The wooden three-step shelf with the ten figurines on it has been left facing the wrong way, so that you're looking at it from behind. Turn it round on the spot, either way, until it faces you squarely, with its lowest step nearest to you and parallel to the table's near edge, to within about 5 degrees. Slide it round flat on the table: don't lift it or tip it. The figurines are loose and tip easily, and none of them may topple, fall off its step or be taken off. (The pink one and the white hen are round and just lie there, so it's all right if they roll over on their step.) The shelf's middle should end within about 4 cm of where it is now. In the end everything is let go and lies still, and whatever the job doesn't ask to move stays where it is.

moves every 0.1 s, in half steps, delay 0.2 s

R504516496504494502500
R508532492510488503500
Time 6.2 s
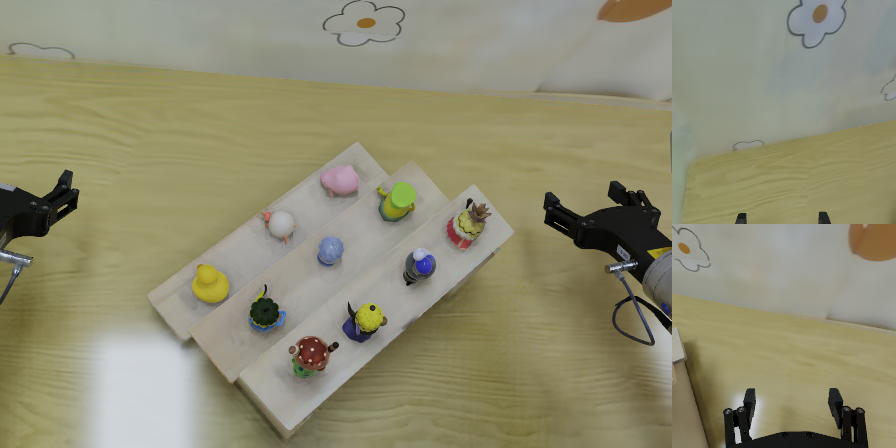C566 R602680338481560578597499524070e640666216 L464671329515557581598503481069e467663204

R519564479512482503493
R519582471516474505493
R510590456512472503490
R497586446510470503494
R461562432506470502492
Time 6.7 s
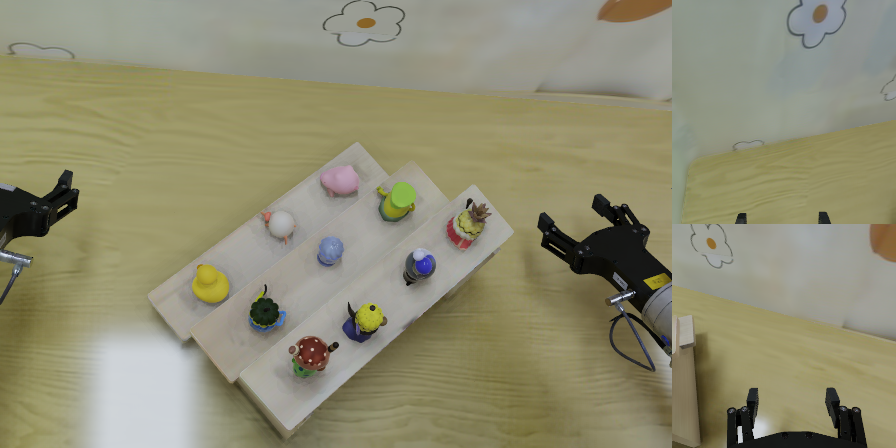C566 R603691335463547581591500541062e650660206 L464671329515557581598503481069e467663204

R442546421500472500495
R422522420498474500493
R420512422496476498495
R433504437498482500495
R450504451498486500500
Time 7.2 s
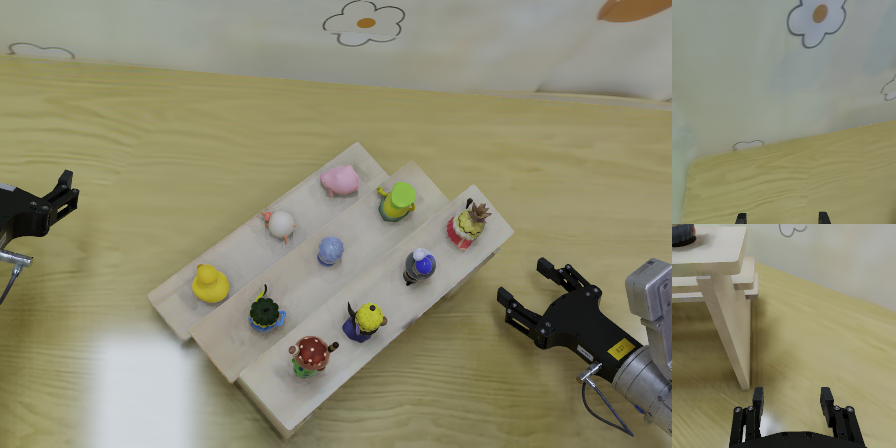C566 R588701317445545570579500562053e655654200 L464671329515557581598503481069e467663204

R473502475498492500500
R490500492
hold
hold
hold
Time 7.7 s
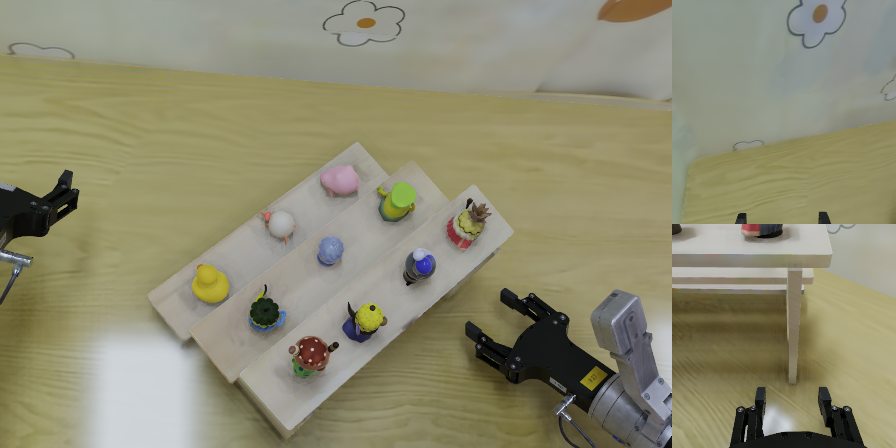C566 R582701311441545566575500567051e655654199 L464671329515557581598503481069e467663204

R485516515496500496488
R470532531492500492488
R460524548496502496482
R457510554500502498489
R462504548500500500487
R466500542502500500492
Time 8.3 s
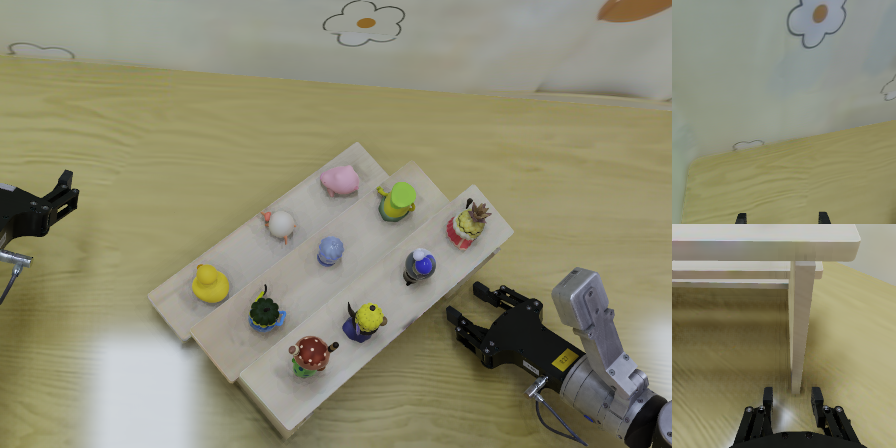C566 R575707318443551565575500566032e651659206 L464671329515557581598503481069e467663204

R474500531502500500492
R479500523
R491500514500500500490
R496500506500500500492
R500500502500500500489
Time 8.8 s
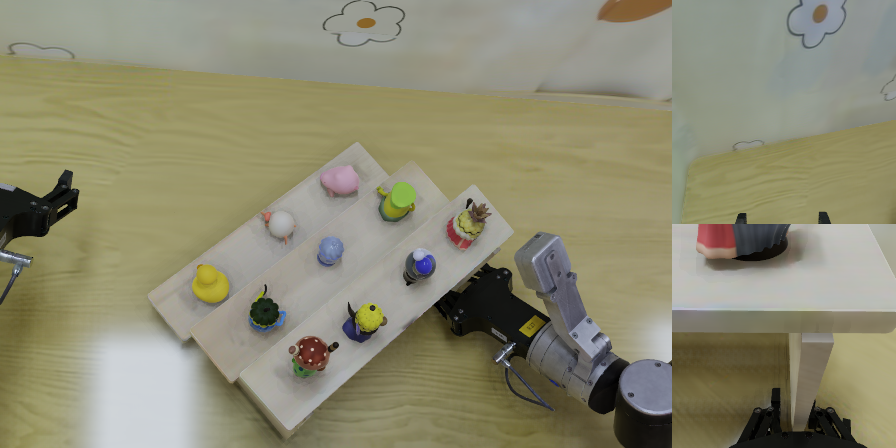C566 R569707325442550565575500567020e646663213 L464671329515557581598503481069e467663204

R500500500500500500493
R498500500500500500486
R498500500500500500489
R498500500500500500490
R498500500500500502490
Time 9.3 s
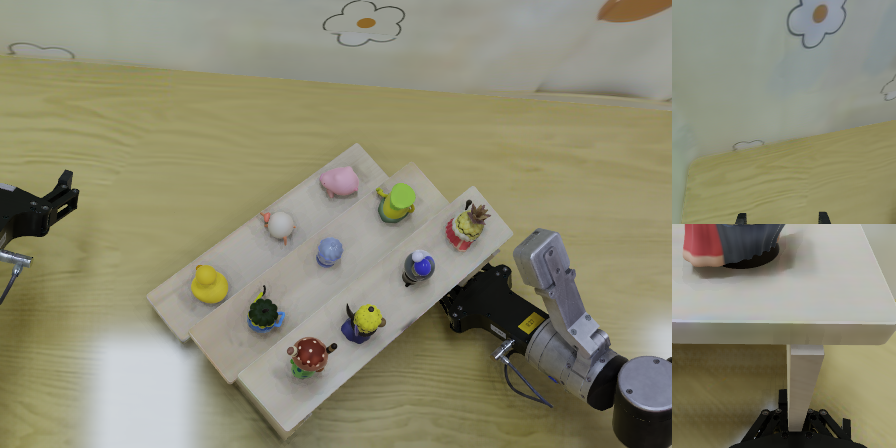C566 R570707325443550565575499566010e646663214 L464671329515557581598503481069e467663204

R498500500500500502490
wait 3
R498500502500498500490
R498498504500494500490
R497498510500490500490
R499498514500488500490
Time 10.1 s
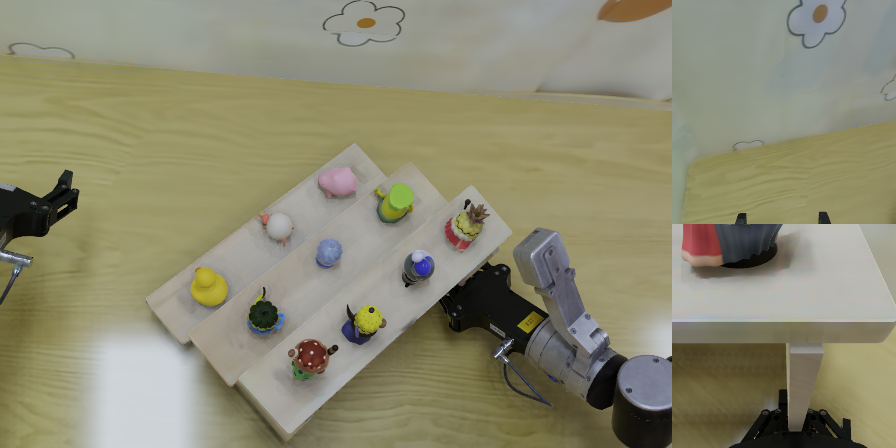C566 R569707325441550564574500568010e646663215 L464671329515557581598503481069e467663204

R499498520500486498490
R499498524502484498490
R499498526502482498490
R501498528502482498490
R499498528502482498490
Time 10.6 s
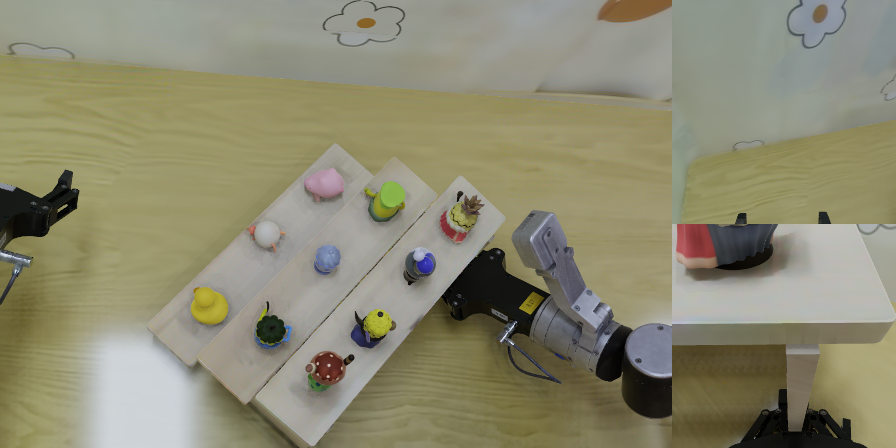C566 R567707329433550555563501577010e648663223 L464671329515557581598503481069e467663204

R499498526502484498490
R501498518502490498490
R501498516502492498490
R499498518500490498490
R499498520500488498490
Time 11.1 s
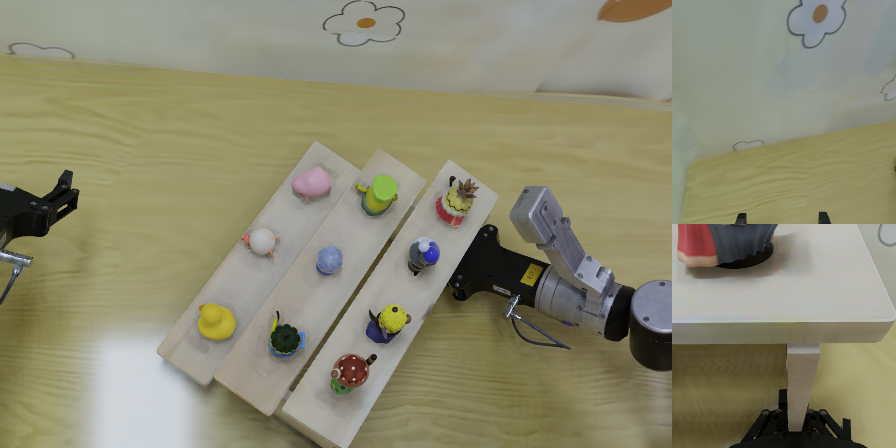C566 R566707333426550546553501585010e649661232 L464671329515557581598503481069e467663204

R499498518502490498490
R499500516502492498490
R501500512
R504500508
R504500504
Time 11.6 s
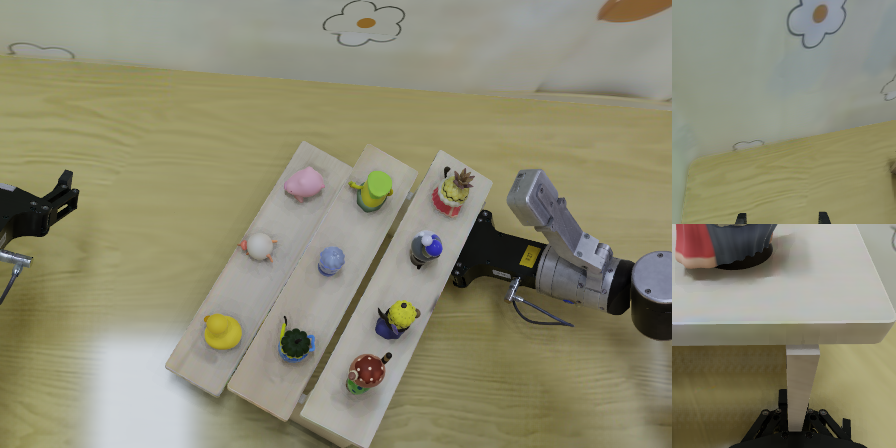C566 R565707336423550539546501589010e648661238 L464671329515557581598503481069e467663204

R504500504
R504500504
R504500502
hold
R504500502500500500536
R504500500500500500536
R522498491500500500531
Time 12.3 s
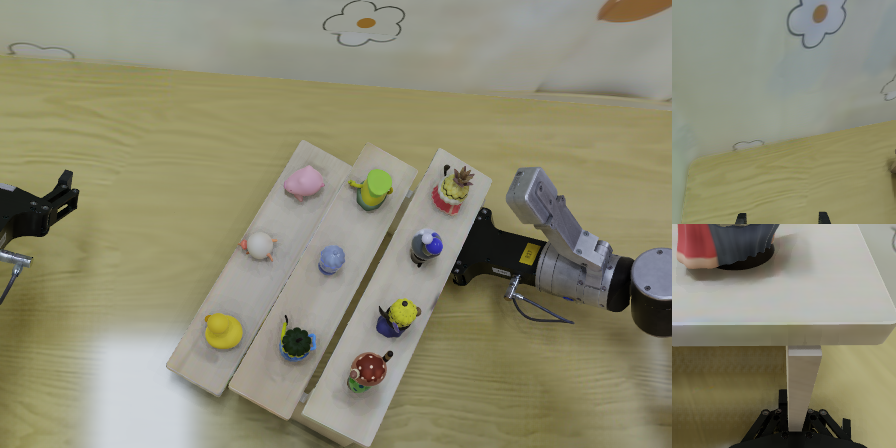C566 R565707336423550540546500589014e649660237 L464671329515557581598503481069e467663204

R537496478500500500512
R568498457
R587498442
R552504419
R503504398498498498500
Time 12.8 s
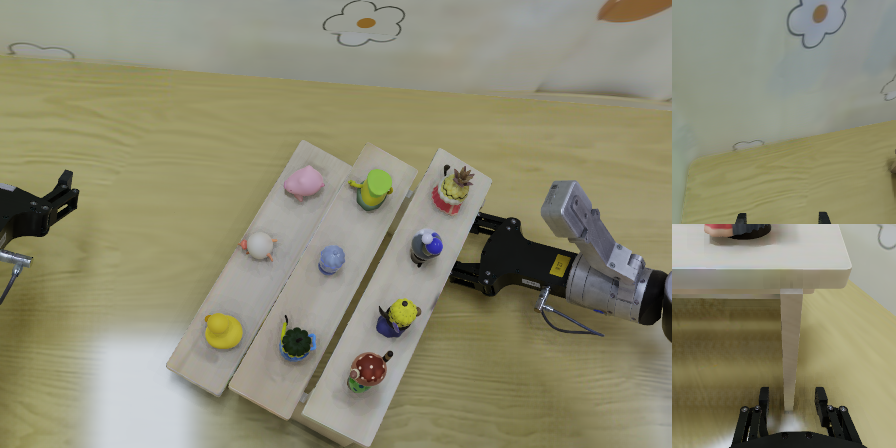C566 R578705330423550541547499588044e655657231 L464671329515557581598503481069e467663204

R464504384
R454504388496498498500
R446506387494498498500
R442502389
R440504389
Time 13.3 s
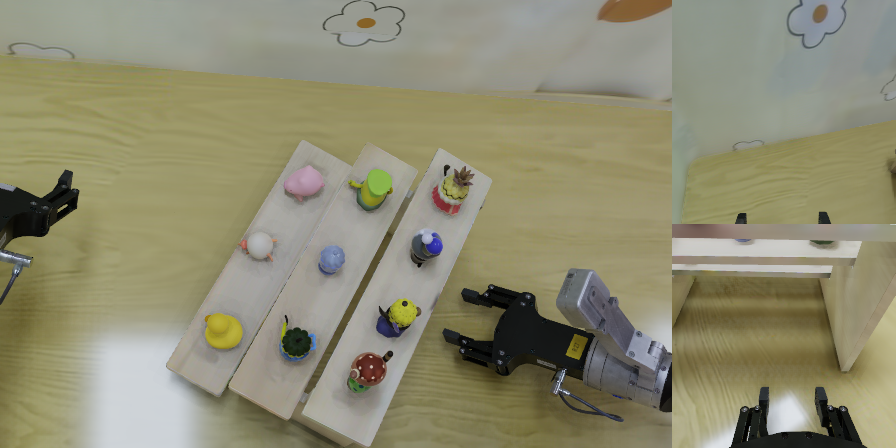C566 R572705306424551541546498589044e662652214 L464671329515557581598503481069e467663204

R438502389496498500500
R433504394494498498500
R429502398494498498500
R436500421494498498500
R447500439494498498500
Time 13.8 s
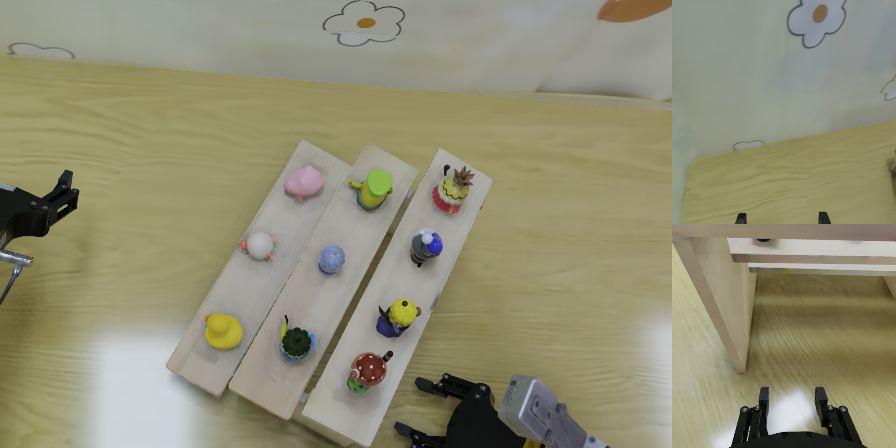C566 R557706282426554539546498589044e661650203 L464671329515557581598503481069e467663204

R471498471
R487498487
R498500496
R498500496
hold
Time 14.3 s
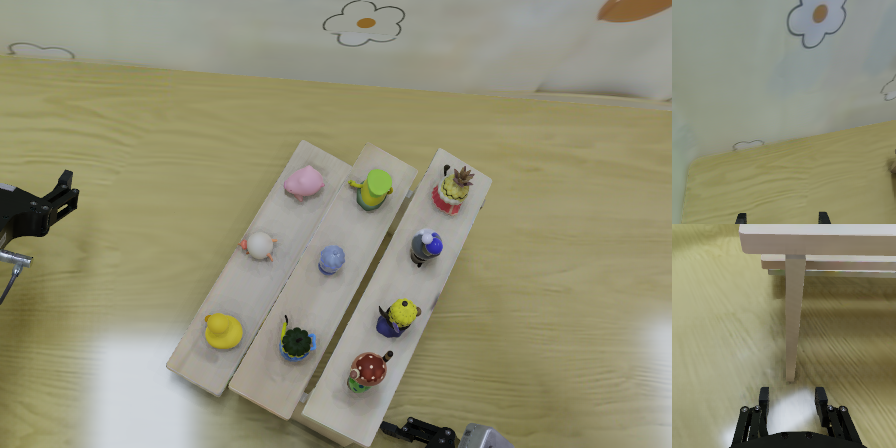C566 R551706275426556538545499589044e658652200 L464671329515557581598503481069e467663204

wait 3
R482500507500500502489
R465502516500500502489
R457504524500500500486
R457502526500500500492
R461500524502500500491
R467502520502500500494
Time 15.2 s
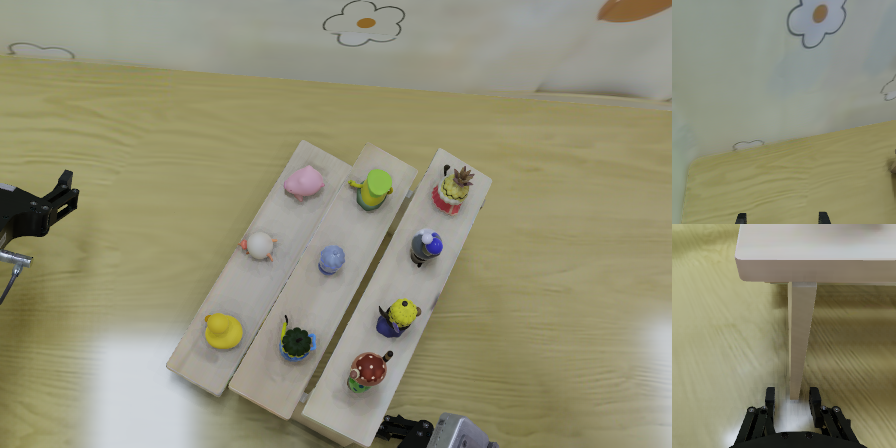C566 R543707278426556537545501589030e653656202 L464671329515557581598503481069e467663204

R477502515500500500494
R483502511
R492502508500500500490
R496502504500500500491
R500500502500500500489
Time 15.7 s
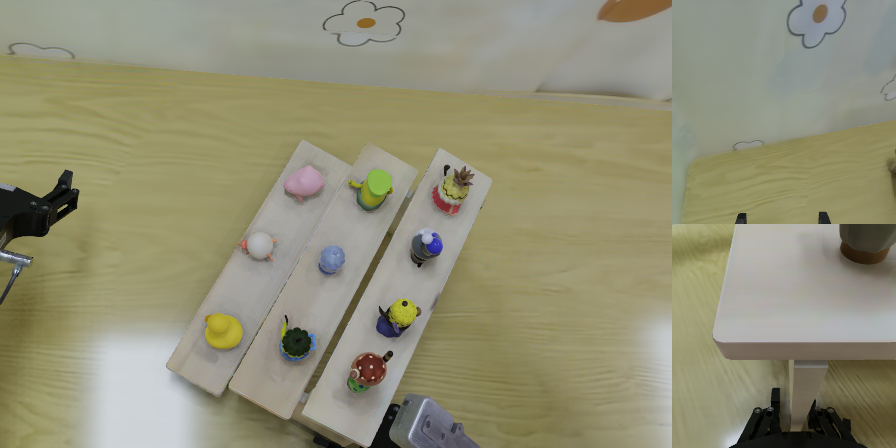C566 R538707281426556537545500589020e648661205 L464671329515557581598503481069e467663204

R500500502500500500493
R500500502500500500486
R500500502500500500489
R500500500500500500490
R500500500500500500490
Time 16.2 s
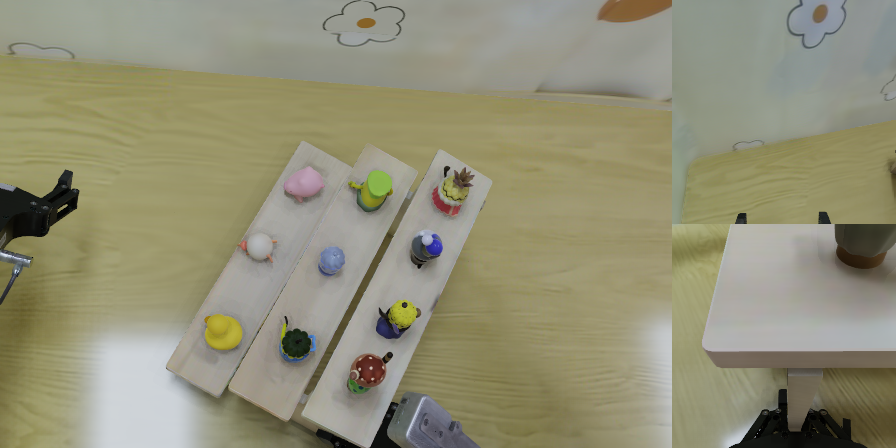C566 R538707281426556538546500589010e648661206 L464671329515557581598503481069e467663204

R500500500500500500490
hold
R504500500500496500490
R506498500500494500490
R512500501500490500490
R514500499500488500490
R520500501500484500490
R524500501500482500490
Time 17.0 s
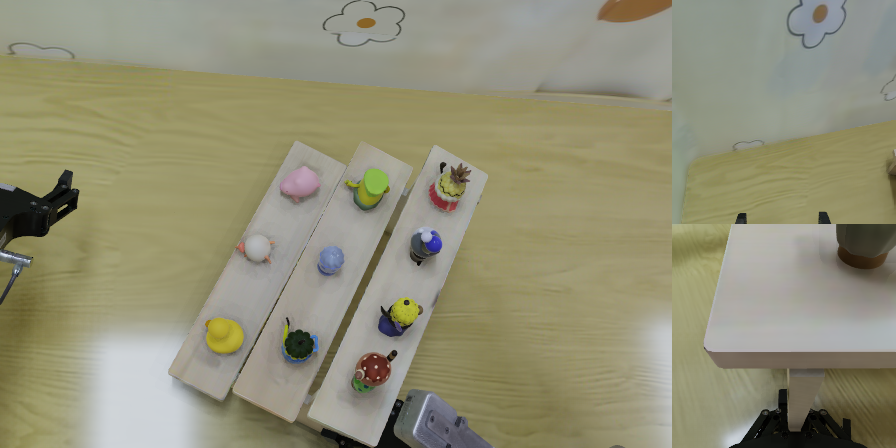C566 R540707281424556533540500592010e650660208 L464671329515557581598503481069e467663204

R528500503502482500490
R528500505502480500490
R526500505500480500490
R526500509500482498490
R526500507500482498490
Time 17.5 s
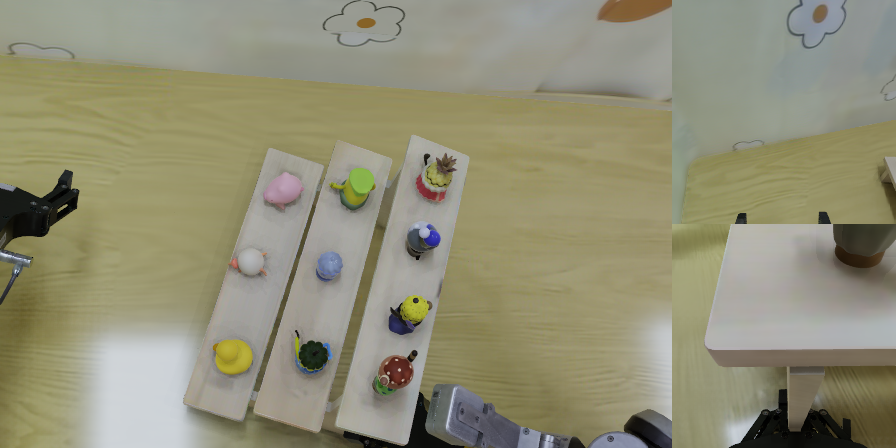C566 R546707281419556520524500597010e656657215 L464671329515557581598503481069e467663204

R526500507500480500490
R526502507500480500490
R525500511500482500490
R523500511500482500490
R523500511500480500490
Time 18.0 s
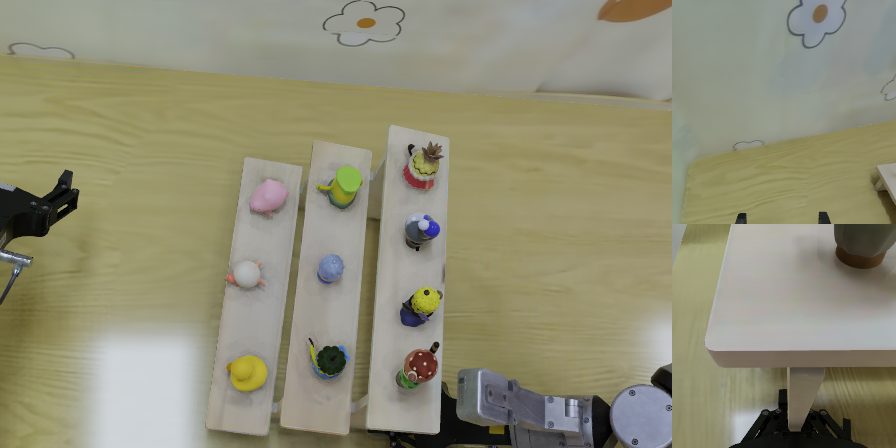C566 R551707283417556506507500600010e660654223 L464671329515557581598503481069e467663204

R523500511500480498490 Le490494496
R521500513500482498490 Le490494496
R521502513500482500490 L510506508500506502500
R521502511500480500490 L523510517500512500500
R519500513500480500490 L541514530500524498495
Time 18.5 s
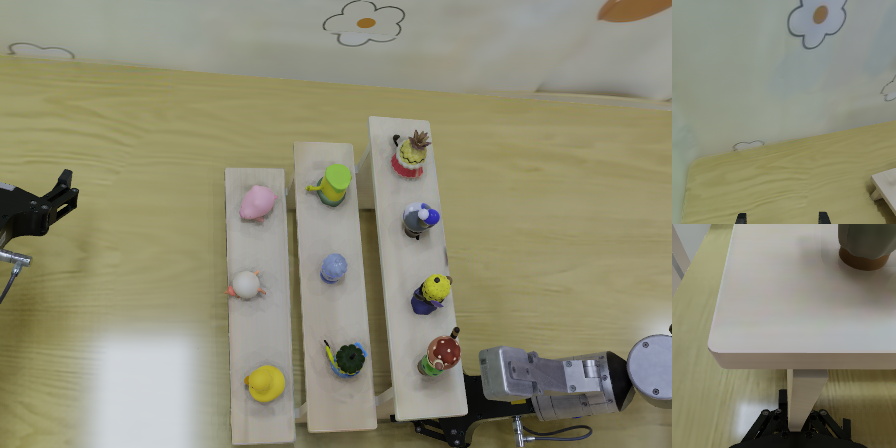C566 R557707286418556492490500600010e660653231 L465672330516557581598503479069e465662205

R517500513500480500490 L552518539500530498495
R515500513500480500490 L554520541500532500492
R515498515500482500490 L554520539500534500494
R515498517500482500490e499482550 L552520535500534500492
R515500517500480500490e499476556 L548520532500532498495
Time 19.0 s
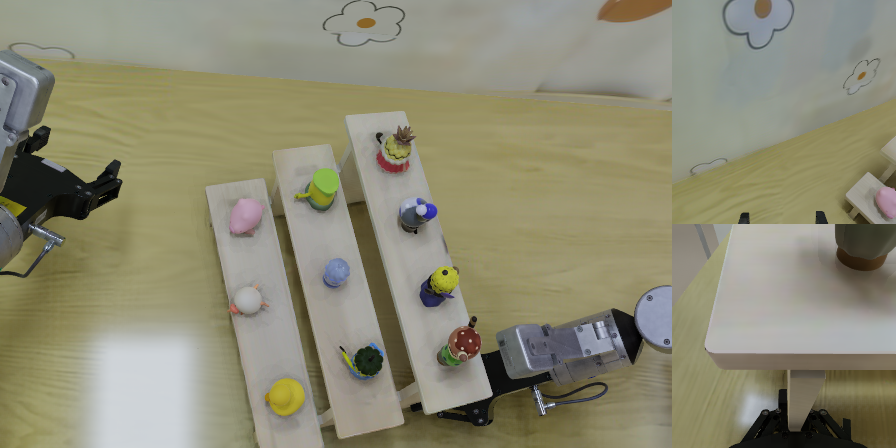C566 R562707289420556478473500596010e658652241 L477677338536557574589502454061e459659213

R519500517500480500490 L547520528500532498493
R519500519500480498490 L545520526500532500495
R513500517500480500490e487482549 L541520522500532500492
R511500519500480500490e487476553 L537520520500534500495
R515500521500480498490 L533520518500532500493
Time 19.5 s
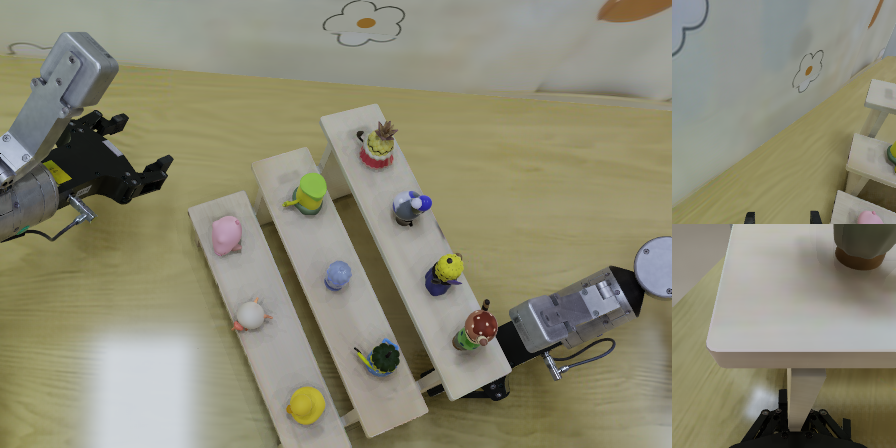C566 R566707293425555464457500590010e656648252 L491683344558556559571501429052e455654227

R513500523502482498490 L531518518500532498495
R511502519500480500490 L529518513500532498492
R513500519500480498490e482438573 L525516513500530498495e499466562
R509500516502488496490 L515506511500516498500e490470540
R509500518504488496490 L506508508500516500495
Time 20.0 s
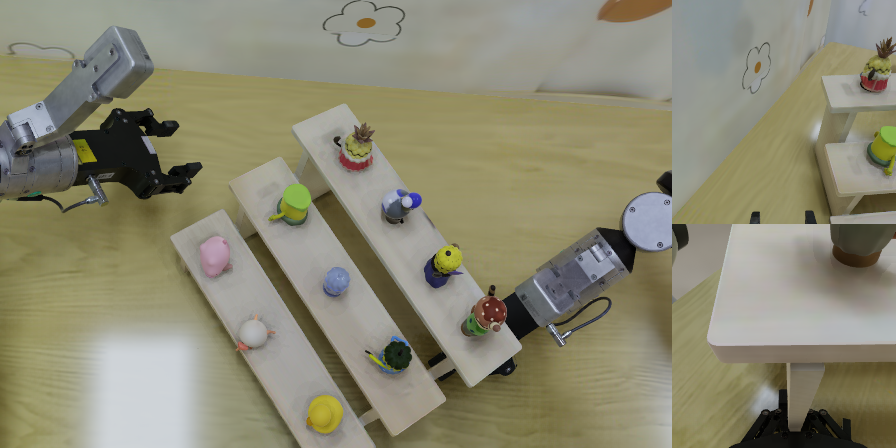C566 R568707297432554451442500582010e651641266 L500689346574556538546500411042e456649241

R509502514500486500490 L508512504502522500495
R507500514500488500490 L512508509500518498500
R505500514502488498490 L510506508500514498495e504470540
R505500512502488498490 L506508506500514498495e502466540
R505500512502488498490 L498510506500514500500
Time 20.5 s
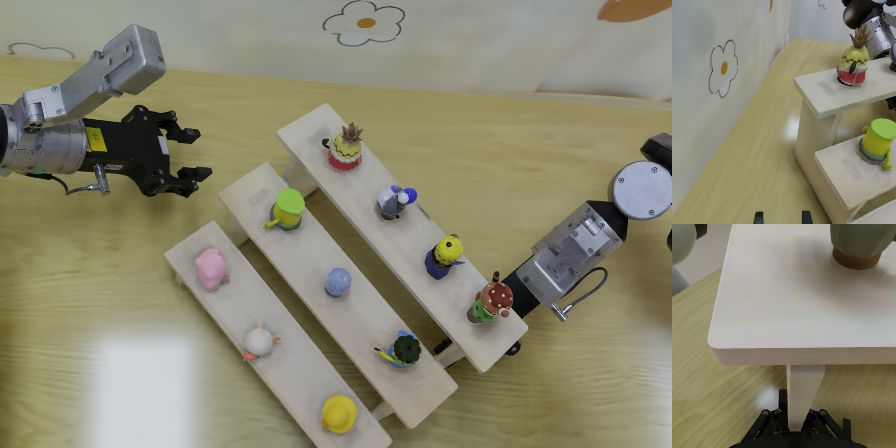C566 R570707301437555446435500576010e645631277 L503692345579556524530500404036e458643252

R505502510502490498490 L502504506500512498500
R505502510500490498490 L506504508502514498500
R505504510500490498490 L504506506502514498500
R506504508502492496491 L494504508500506502500
R506504502502496496490 L492502508
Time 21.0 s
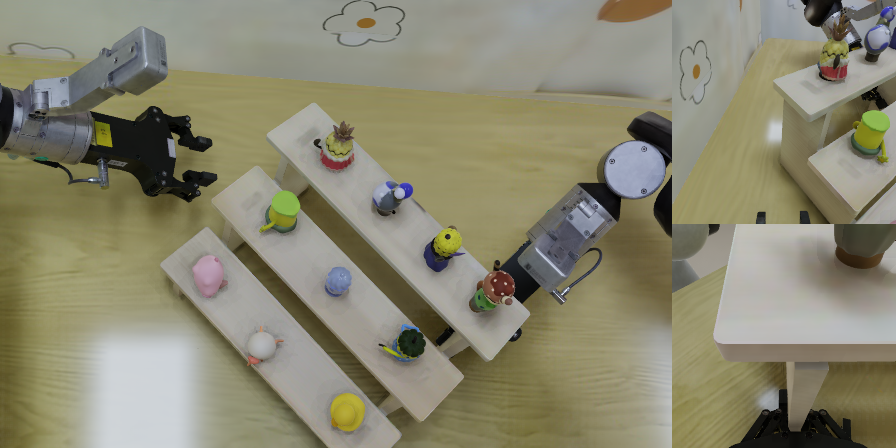C566 R571707303440554441429499571009e637623285 L505695345583555513515500401033e460636261

R504504498 L498496506
R504504496 L500496506
R504504496 L498496506
R504504496 L498496506
R504502496 L498498504
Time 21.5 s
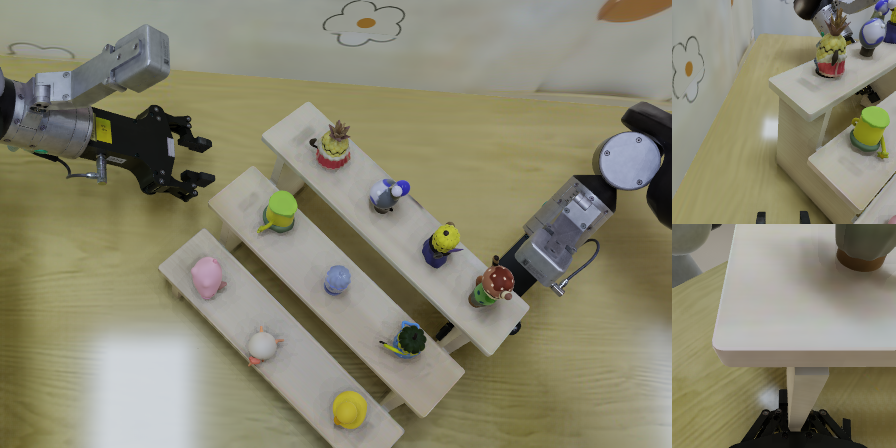C566 R571707304442555441428499570009e633621287 L504695345582556511514499401033e461632264

R504502496
R504502498
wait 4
R500502498500498500530 L506508494
R500500500500500500530 L515518489
R492498506500500500526 L519520481
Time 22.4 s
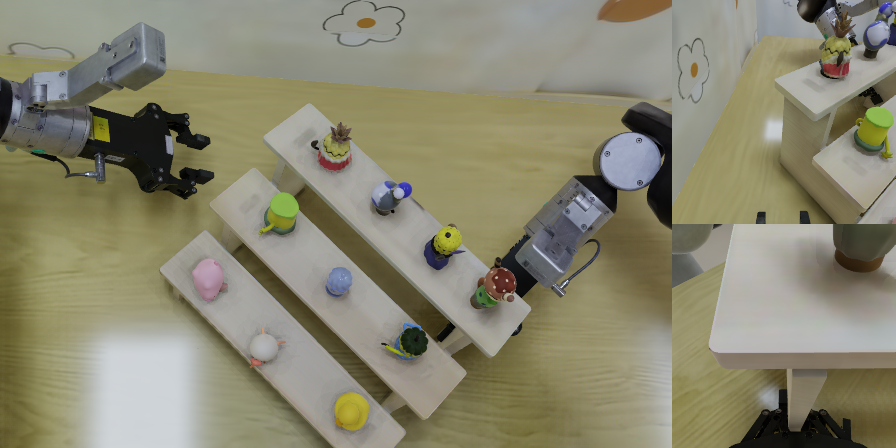C566 R572707303443556440427500569013e633621288 L504695346582556513516500401033e460633263

R485496513502502502508 L521518479
R485496515 L521510477
R485494515 L523506475e473496479
R485494513 L517502479e475490485
R487496513 L509504482
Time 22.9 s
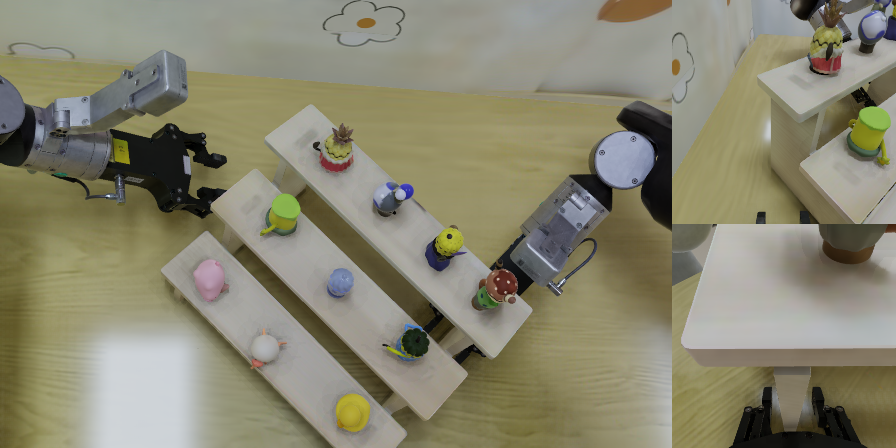C566 R570708304443556440428500569038e630620288 L510698341583555513516500401033e457635259

R489496511 L508498490
R494496508 L508500492
R496496506 L506500492
R496496506 L506500492
R496494508 L504500492
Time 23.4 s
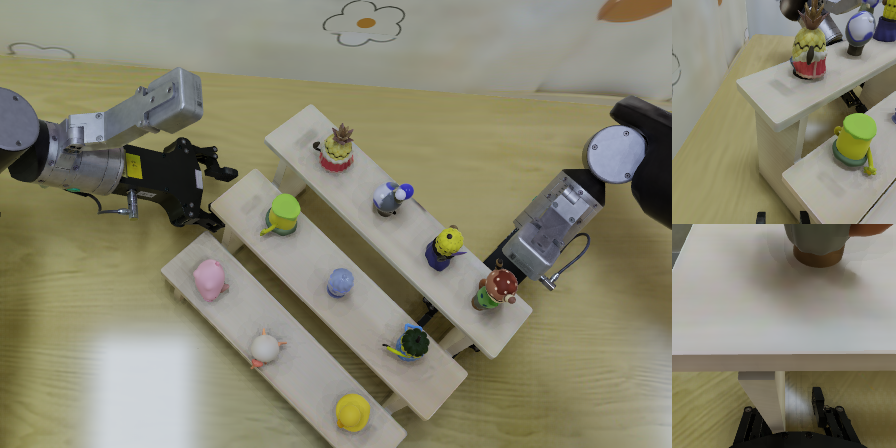C566 R569708305443556440428500569038e626619290 L512699338582556513515500401033e453634257

R497494512500502502500 L502500492e488486499
R499496514500506500500 L501500490e486484497
R501498516500506500500 L497500488
R501498520500510502500 L495500488
R501498522502512502500e520512493 L493500486
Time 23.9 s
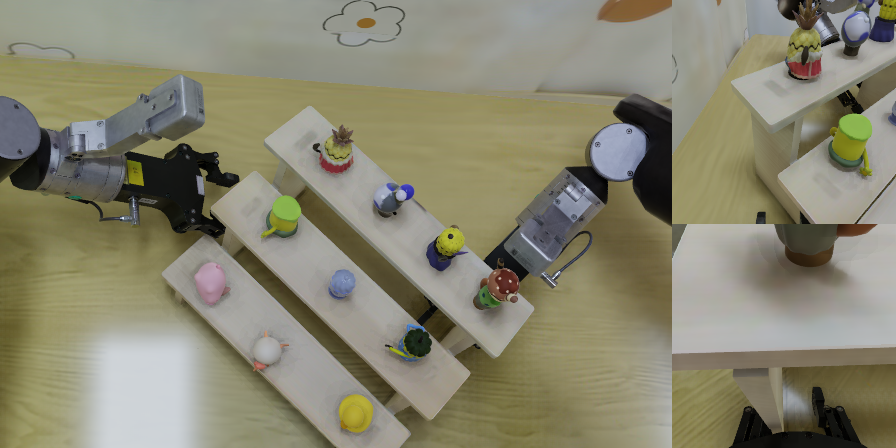C566 R570707307442556441429501571039e626618290 L512699337582556513516500401033e451632255

R503498526502514502500e527516489 L493500482500498500500
R499496528500516504500 L491500480
R498498530500516502500 L491500478
R498498530500516502500 L493500478500500500500
R498496530500518502500e516510493 L495500478
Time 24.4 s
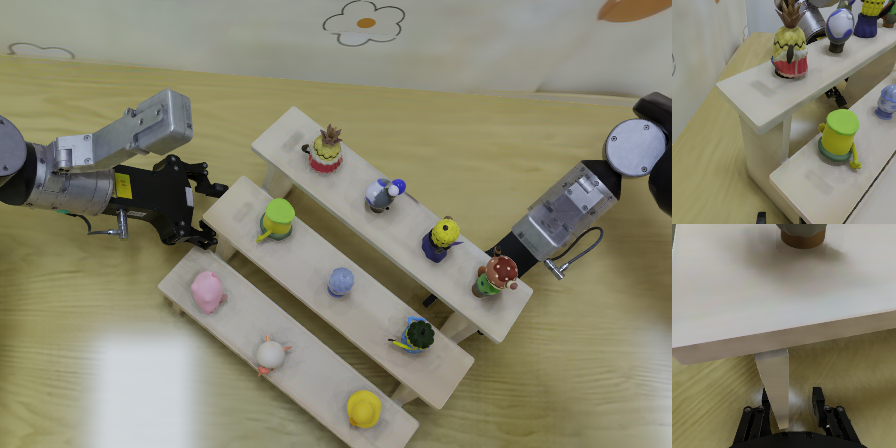C566 R571707312437557447436501577039e629620289 L509699333581556515517500402032e447631251

R496496530500518502500e518510491 L495498476500498498500
R494496530500518504500 L497498478e481486483
R492498530502516504500 L497500476e483484485
R490496532502518502500 L499500476498502500500
R490496532500518502500 L499498476498500500500
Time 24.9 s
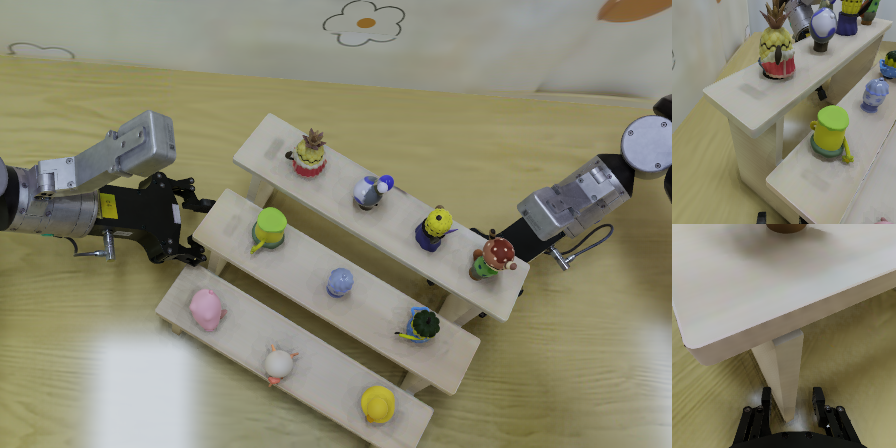C566 R572708318431557455446501584040e632622287 L506699328581556517520501402032e443630246

R490494530500516504500 L503498474
R488494531502516504500 L503498472500500498500
R487496529502516502500 L503500472
R487494529502516502500 L505500472500500498500
R485492527500516504500 L507498474
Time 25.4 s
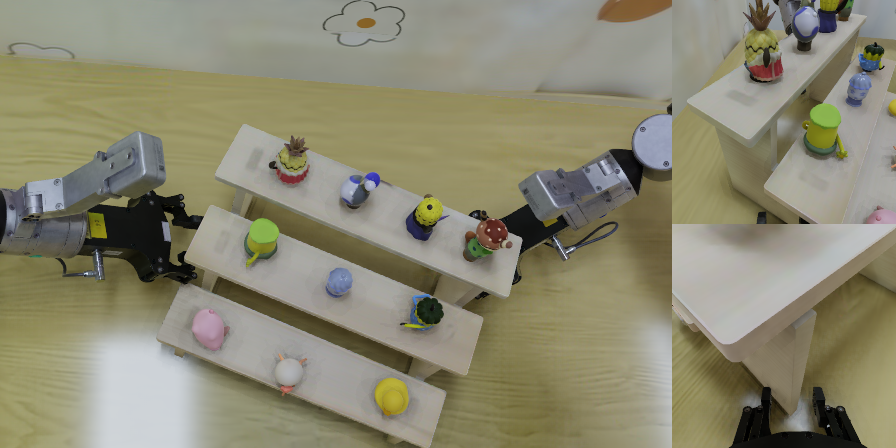C566 R572708324426557465457501591040e633622287 L504699323581556518522501402031e439627242

R485492525500516504500 L509498474
R485494519502512504500 L509496482498500498500
R483494515502508504500 L511496485
R483494515500508504500 L513496483
R483494517500510504500 L513496483
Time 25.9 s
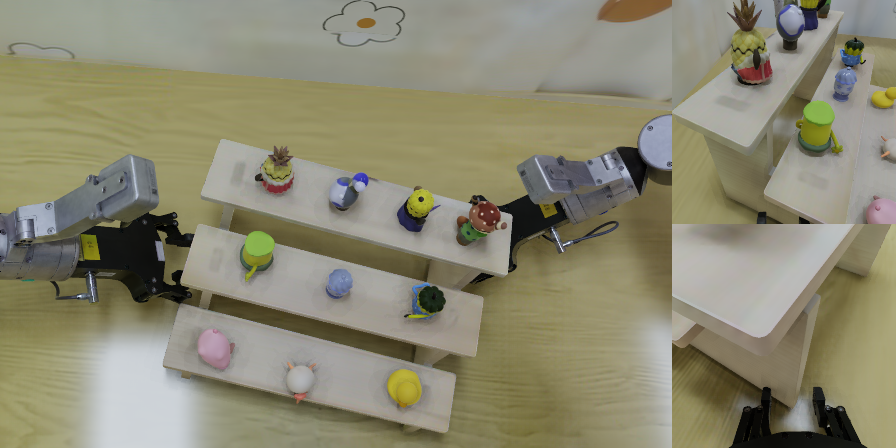C566 R571708329423557472466500594040e635621287 L503699319580557519524500403031e436626238

R483494513500508504500 L511496487
R484494509500508504500 L511496489
R481492511500508504500 L513496489500500498500
R484492507 L512496491
R486492505 L512496493
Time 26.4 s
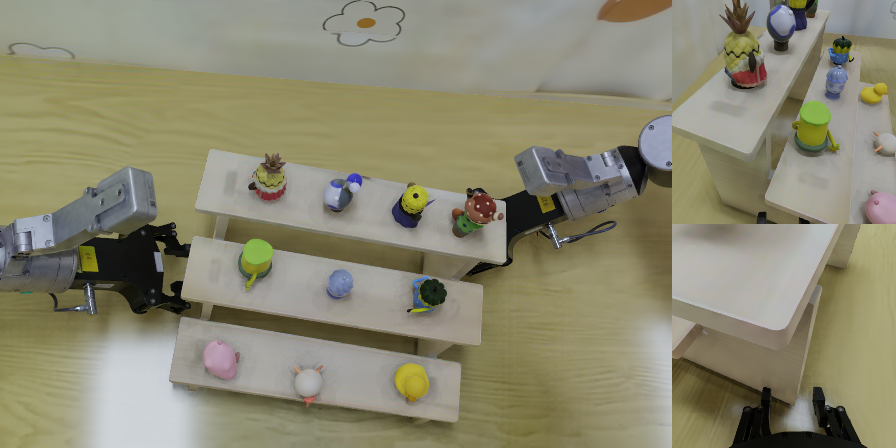C566 R571708332421557477473501596040e635621287 L503699317580557520524500403031e435625236

R486492501 L512496497
R486492501 L512496497
R486492501 L512496497
R486492501 L512496497
R486492501 L512496497
R486492501 L512496497
R484492503 L512496495
R484492505 L512496493
R482492509 L512496491
R479494511 L513496489
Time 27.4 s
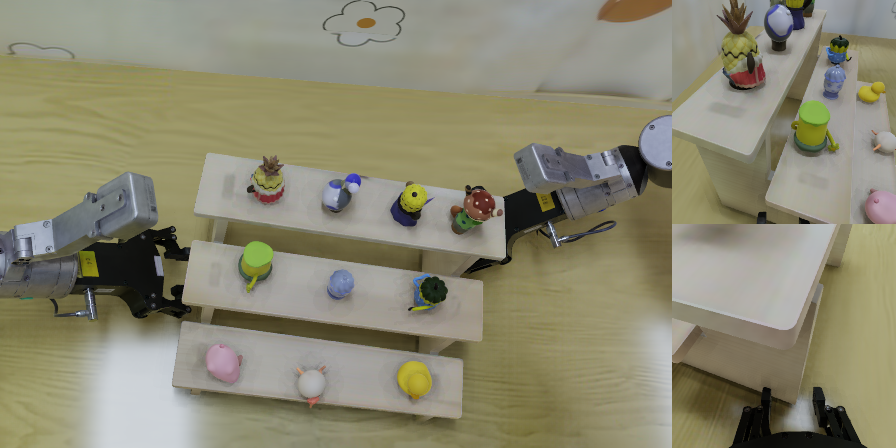C566 R570708333421557478473501596040e635622287 L503699316580557520524500403031e435625235

R477496511 L513496487
R477496511 L513496487
R480496505 L512496491
R482496501 L510496495
R484496499 L510496497
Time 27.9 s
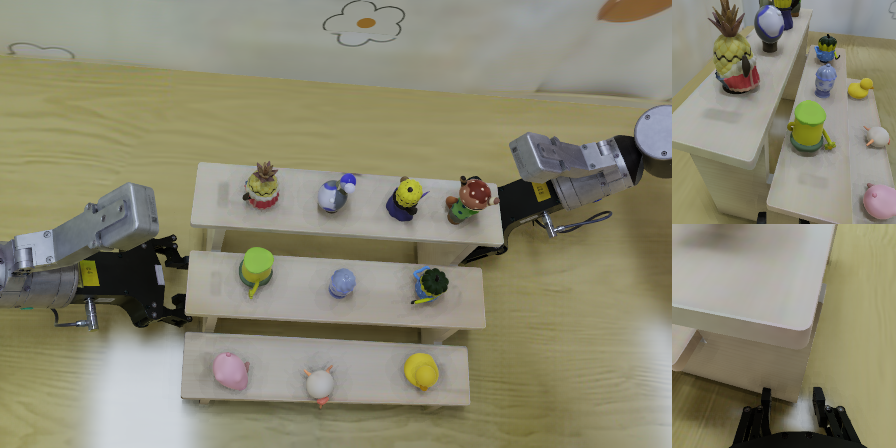C566 R569708335421557478474500596040e632623287 L503699313580557520524500403031e434624233

R484496497 L512496499
R484496497 L512496499
R484496497 L512496499
R484496497 L512496499
R484496497 L512496499
R496496498502500500500 L500496498500502500500
R508496498502500498500 L488496497500502504500
R530492500503506490500 L466494498497502512500
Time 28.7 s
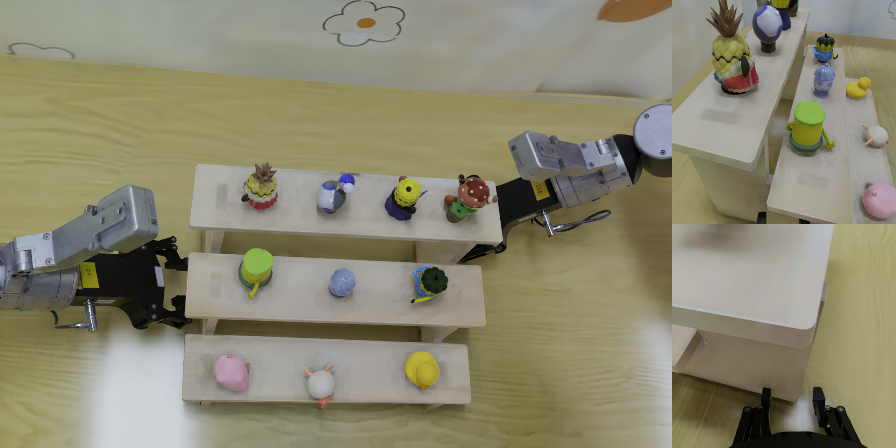C566 R569708335421557479474500597040e634621287 L503699313580557520524500403031e434623233

R552492505505514482500 L446492499497502520500
R560480505505518480512 L442484503497500522512
R558474505505518478512e577440474 L446478503495500522512
R544472504503514482517e564460471 L458476502497500518515
R526470507502512492510 L470478502499500514509
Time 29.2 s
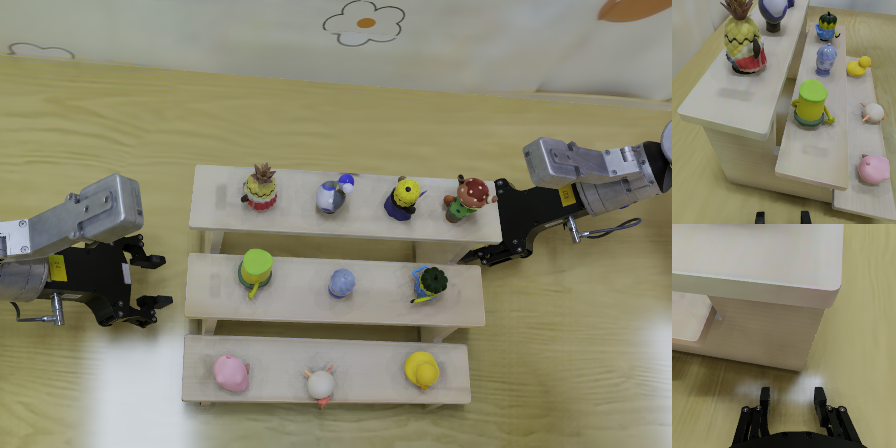C566 R581707335430571488483501599049e644611285 L492698312571569516524499403041e432619232

R510484503502506496506 L486488501500502508506
R504494500 L496492504
hold
hold
hold
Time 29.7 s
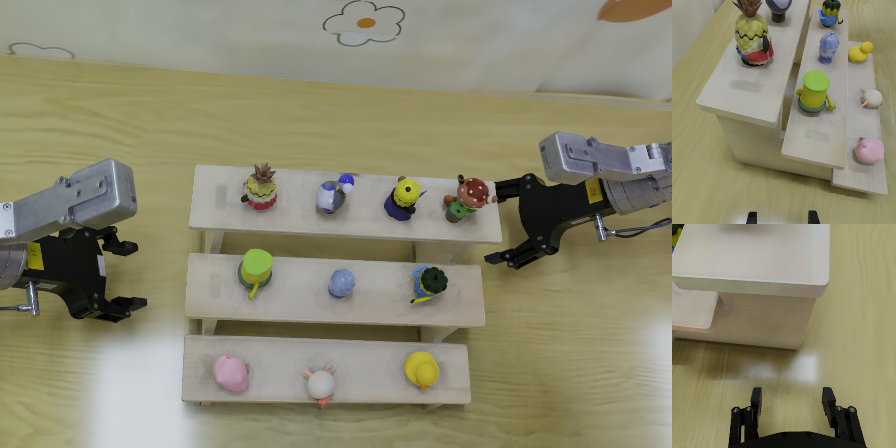C566 R584703335433573492488500599058e651606282 L488695313566573516523500403050e431616231

hold
hold
hold
hold
hold
hold
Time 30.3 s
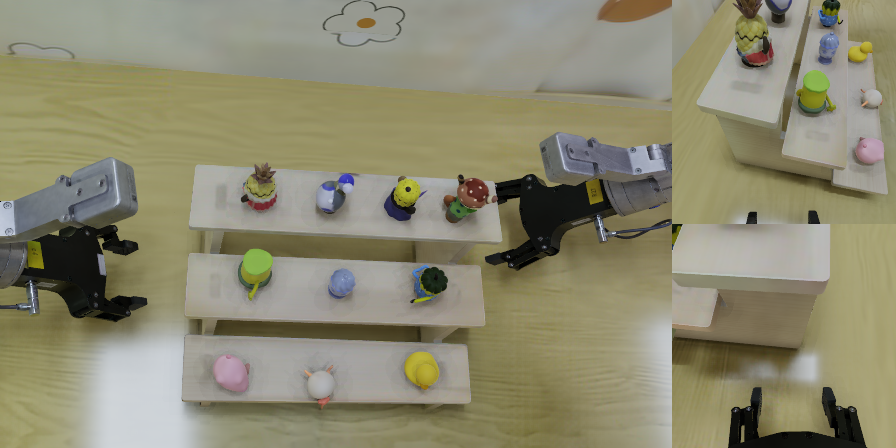C566 R584703335433573492489500599058e651606282 L488695313566573516523500403050e431616231

hold
hold
hold
hold
hold
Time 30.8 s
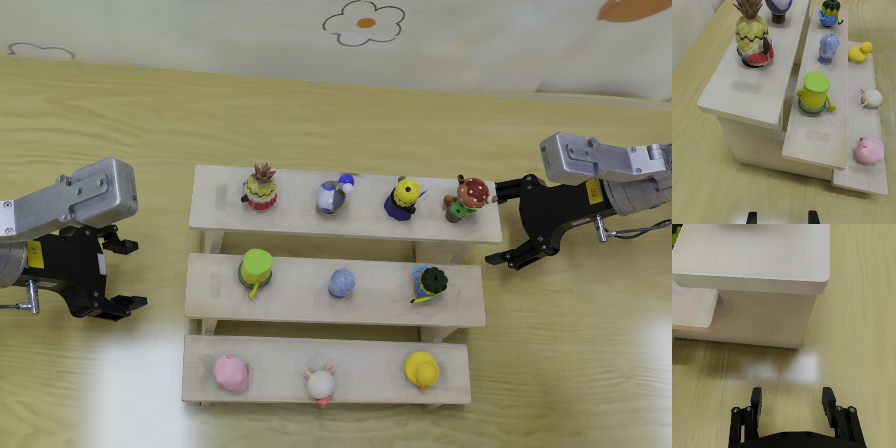C566 R584703335432573492489500599058e651606282 L488695313566573516523500403050e431616231

hold
hold
hold
hold
hold
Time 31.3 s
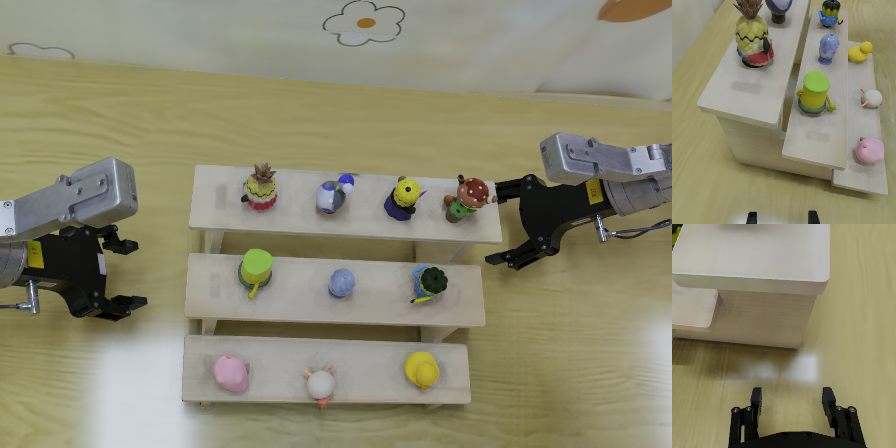C566 R584703335432573492489500599058e651606282 L488695313566573516523500403050e431616231

done
